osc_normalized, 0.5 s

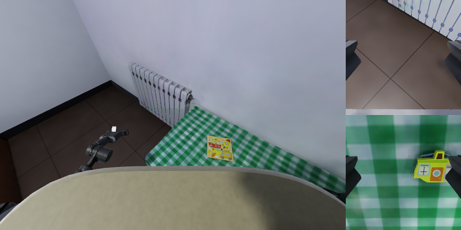R 153 -786 75, 4 -1 -100, -73 -69 -2, 78. L 606 414 76, 75 2 -66, 0 -100 -3, 78. Base. Camera 116 4 842, 64 1 -77, 0 -100 -2

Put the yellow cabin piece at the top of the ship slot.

[-0.198, -0.164, -0.012, 0.015, 0.044, -0.038, -1.00, 0.000, 0.000, 0.000, 0.000, 0.000, 0.000, -1.00, 0.000, 0.000, 0.000]
